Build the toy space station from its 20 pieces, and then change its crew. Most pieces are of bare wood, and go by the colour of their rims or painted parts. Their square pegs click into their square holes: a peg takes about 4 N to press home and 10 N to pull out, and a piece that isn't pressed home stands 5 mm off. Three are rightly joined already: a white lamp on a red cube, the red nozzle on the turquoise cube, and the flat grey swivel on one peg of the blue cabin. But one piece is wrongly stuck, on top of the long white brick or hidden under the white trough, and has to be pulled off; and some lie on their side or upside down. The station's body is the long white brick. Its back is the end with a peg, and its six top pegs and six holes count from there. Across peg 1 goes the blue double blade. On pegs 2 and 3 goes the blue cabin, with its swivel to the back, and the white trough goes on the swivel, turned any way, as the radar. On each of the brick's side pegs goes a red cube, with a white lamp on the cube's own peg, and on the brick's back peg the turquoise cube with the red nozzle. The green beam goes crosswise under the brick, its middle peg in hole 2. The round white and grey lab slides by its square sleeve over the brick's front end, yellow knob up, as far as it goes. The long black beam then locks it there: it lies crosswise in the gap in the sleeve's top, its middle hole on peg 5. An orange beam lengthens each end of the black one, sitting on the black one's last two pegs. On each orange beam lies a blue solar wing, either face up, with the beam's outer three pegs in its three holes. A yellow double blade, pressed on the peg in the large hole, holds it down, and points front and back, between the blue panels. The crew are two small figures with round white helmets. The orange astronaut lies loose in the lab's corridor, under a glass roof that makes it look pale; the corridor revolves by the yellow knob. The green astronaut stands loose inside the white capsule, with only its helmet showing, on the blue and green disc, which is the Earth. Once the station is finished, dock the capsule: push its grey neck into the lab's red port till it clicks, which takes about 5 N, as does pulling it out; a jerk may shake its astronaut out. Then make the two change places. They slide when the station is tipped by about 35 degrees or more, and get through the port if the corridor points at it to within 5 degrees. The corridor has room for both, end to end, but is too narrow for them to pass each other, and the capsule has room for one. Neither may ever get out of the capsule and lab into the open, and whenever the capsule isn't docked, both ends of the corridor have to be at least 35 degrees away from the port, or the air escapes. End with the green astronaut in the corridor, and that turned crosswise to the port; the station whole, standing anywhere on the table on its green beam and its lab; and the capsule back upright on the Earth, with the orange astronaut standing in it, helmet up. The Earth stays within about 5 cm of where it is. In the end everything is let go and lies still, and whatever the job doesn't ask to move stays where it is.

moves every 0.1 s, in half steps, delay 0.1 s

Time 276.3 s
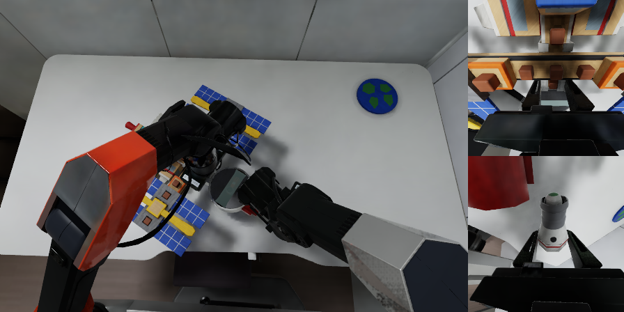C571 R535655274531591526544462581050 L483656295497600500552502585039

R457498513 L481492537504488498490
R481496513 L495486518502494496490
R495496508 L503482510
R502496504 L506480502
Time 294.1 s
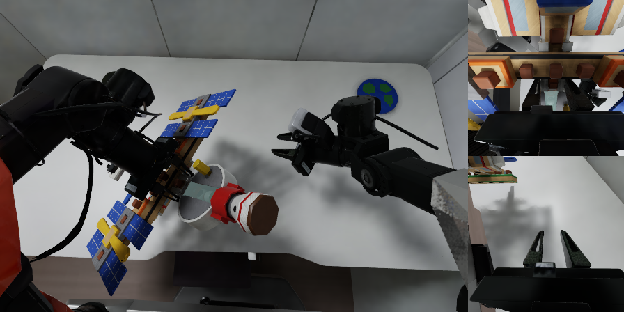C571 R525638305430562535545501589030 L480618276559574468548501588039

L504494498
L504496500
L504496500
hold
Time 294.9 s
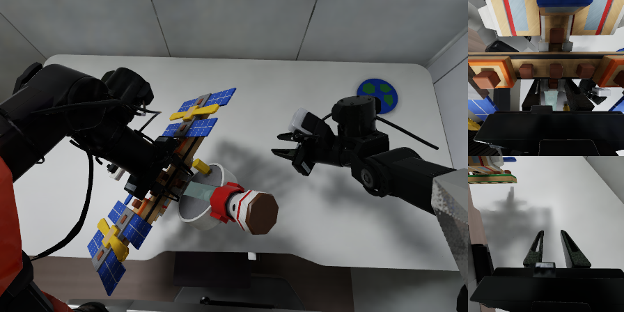C571 R525638305430562535545501589030 L480617276559573467547501588039

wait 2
L501514508505500508490
L501528516509500515490
L502544526514502523490
L506552530514502527490
L507558536516500529490
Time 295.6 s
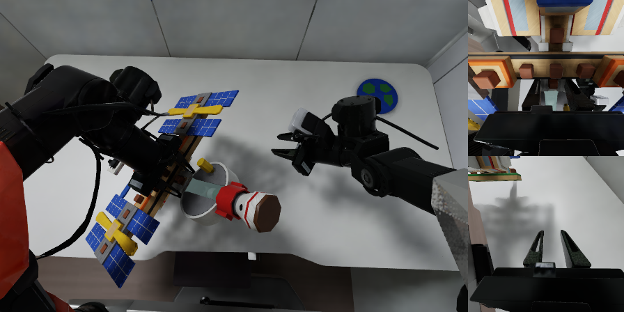C571 R525638305430562535545501589030 L479624280548583473547502588039

L507558536516502529490
L505558536516502531490
L505558536516502531490
L505558538518502531490
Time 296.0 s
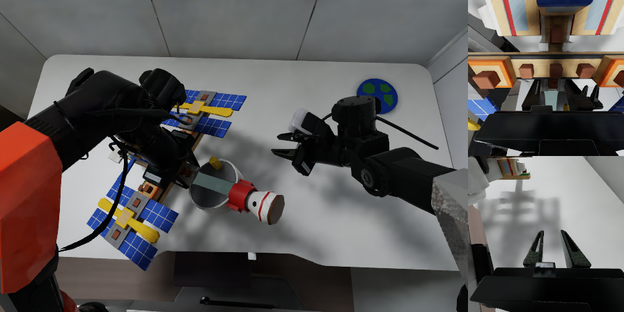C571 R525638305430562535545501589030 L479636288527595484547502588039

L505560538518500531490
L505558538518500531490
L505558538518502531490
R481494493502506502505 L505556538518502531490
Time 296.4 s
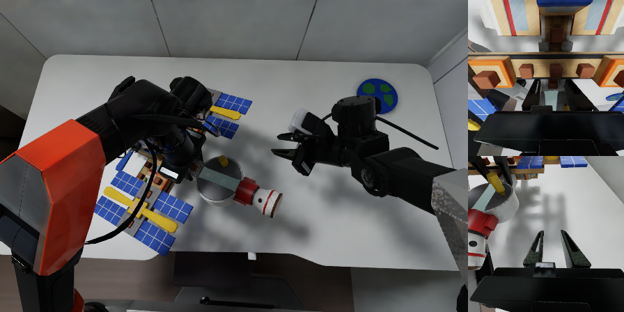C571 R525638305430562535545501589030 L479646294509599493547502588039

R465490485502512502505 L505554536516500529490
R433490467504518502500 L504542528514500523490
R413492458506526504500 L502532522511502517490
R410506452506522504500 L501514514509502511490
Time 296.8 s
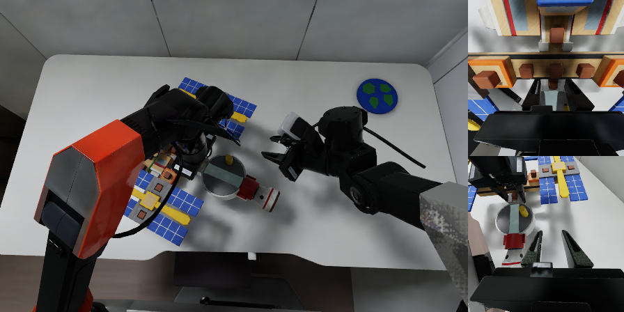C571 R515638302435560547559501581034 L480654298495600500547502588039

R421518456504518502500 L499502510506500506490
R446522470502514502500 L501496510506498504490
R464524481500510502500 L499496508506498504490
R483514489 L496496506506500504490
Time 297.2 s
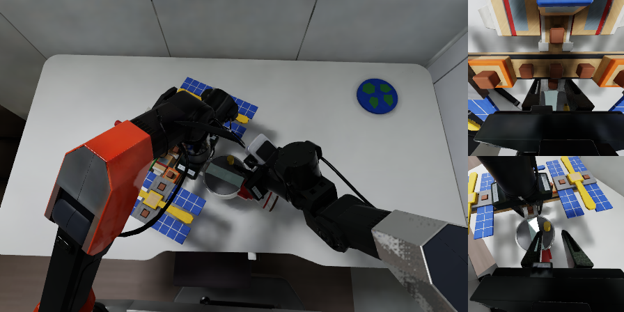C571 R504641296440558555567500574034 L480655299494600501547502588039

R494504496 L496496506
L498494504
L500492504
L500494504
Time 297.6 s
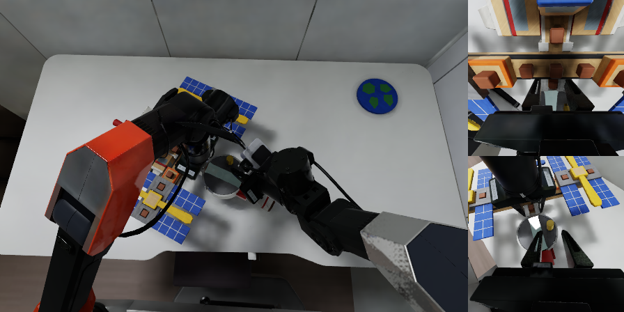C571 R504642296440558555568500573034 L480655299492600502547502588039

L500496502
hold
hold
hold
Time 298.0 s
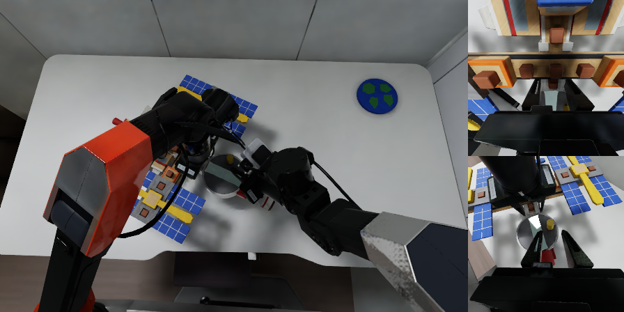C571 R503642296441558555568500573034 L480655300492600503547501588039

hold
R488508507502502500500
R477516514
R469526516
R471528520
R483516515500500500476
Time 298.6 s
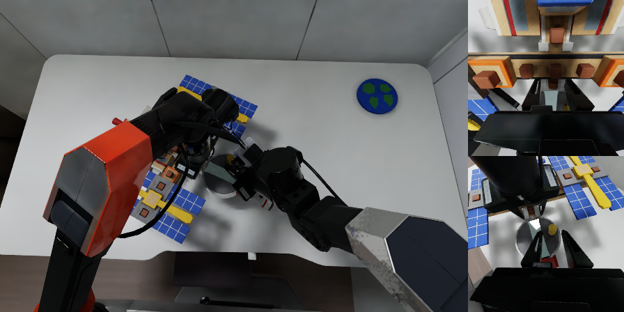C571 R499645299441558557569500572034 L480655299492600503547501588039

R494506506500500500475
R500502502500500500486
R500500500500500500495
R498500500500500500495
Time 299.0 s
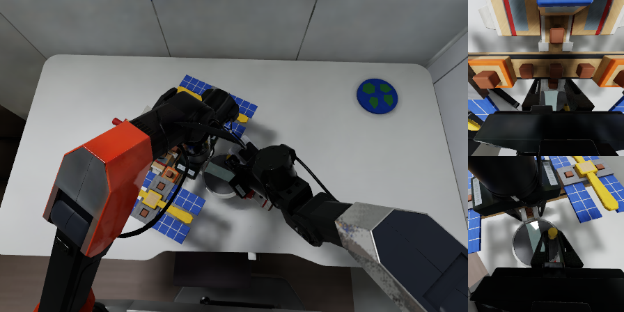C571 R498647300441558557569499572015 L480655299492600503547501588039

R498500500500500500495
R511500491500500500505
R525498484
R526498472
R519500464
R511500461
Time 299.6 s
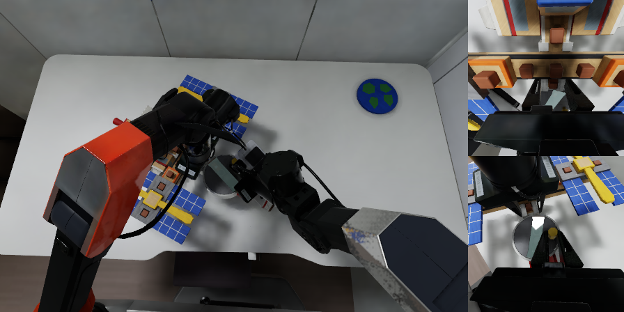C571 R502646296442558557570499572015 L480654299492600503547501588039

R501500456
R491500457
R483502457
R473502464
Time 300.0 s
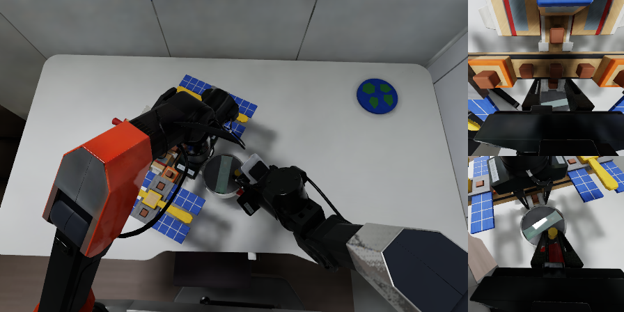C571 R502646289443558558571499571015 L479654300492600503547501588039

R468502468
R466500478 L504502498
R469500488 L504502498
R473502494
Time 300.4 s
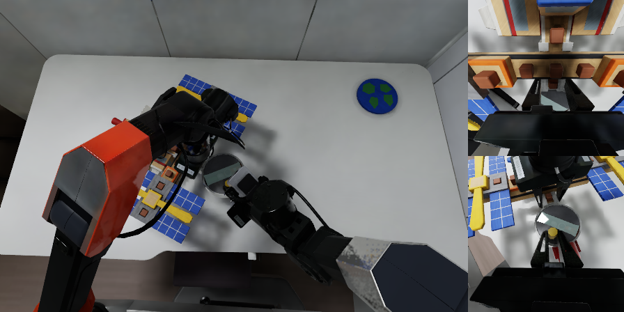C571 R496646284442558557569499572015 L480654300492600504547501588039

R484502497
R488502501
R488500505
R484500505
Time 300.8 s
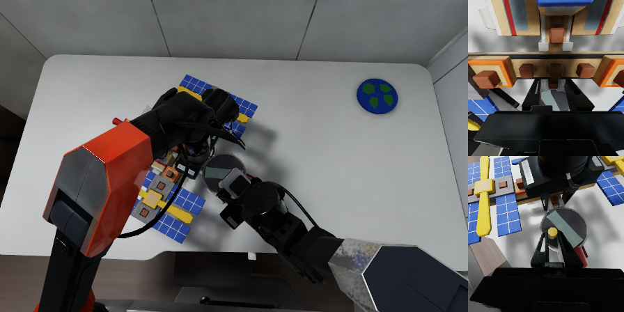C571 R493646284441558557569499572015 L480655300492600503547501588039

R484500505
R484500507
R490500505
R496500502
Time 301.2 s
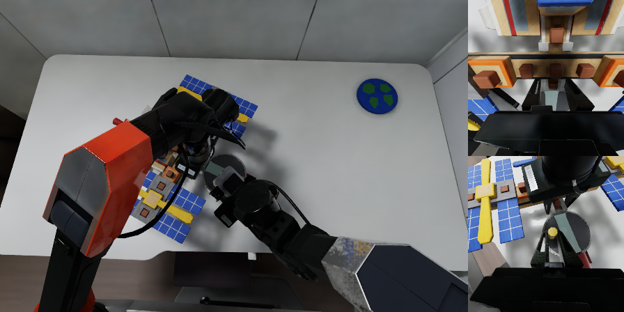C571 R491646285441558557569499572015 L480655300492600503547501588039

hold
hold
R500500500500500500516
R500500500500500500516
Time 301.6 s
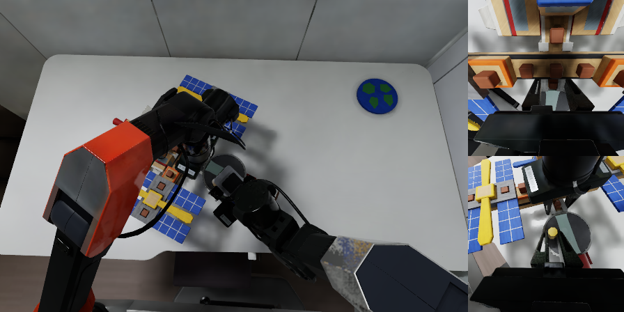C571 R491646285441558557569499572020 L480655300492600503547501588039

R500500500500500500510
hold
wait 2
R511488491
R521476480
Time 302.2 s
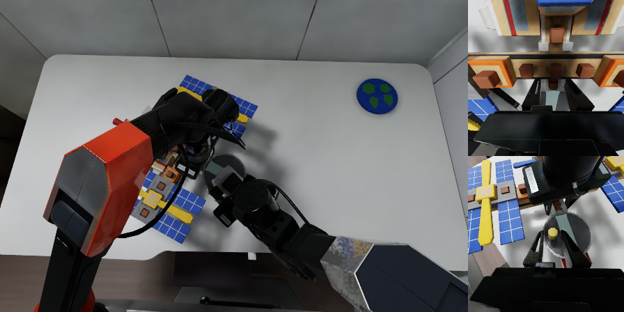C571 R491646285441558557569499572030 L480655299492600503547501588039

R542462471
R558454468
R569460481500502500500 L492488503504502506490
R572466497 L484478501509504513490
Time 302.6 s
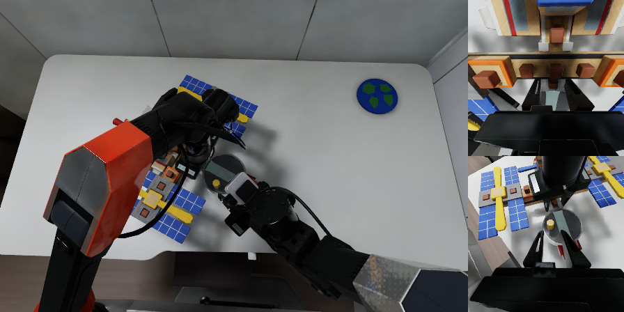C571 R499637280441556558569499572030 L479655300491599504547501588039

R558480504 L476464502516506521490
R544490505 L474452500518506525490
R524496502 L472446500520508527490
R512502499 L470446500520508527490
